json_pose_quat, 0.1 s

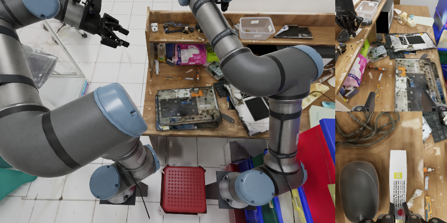R 760 -115 264, 0 0 -100, -100 7 0, 13. L 517 218 412, 12 -78 -62, -99 -15 0, 66. Camera -44 33 908, 44 2 -90, 3 -100 -1
{"right": {"position": [0.760, -0.115, 0.264], "rotation": [0.000, 0.683, -0.731, 0.000], "gripper": 0.013}, "left": {"position": [0.517, 0.218, 0.412], "rotation": [0.287, 0.683, -0.584, 0.332], "gripper": 0.066}}

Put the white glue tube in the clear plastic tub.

{"right": {"position": [0.761, -0.147, 0.315], "rotation": [0.000, 0.685, -0.728, 0.000], "gripper": 0.000}}
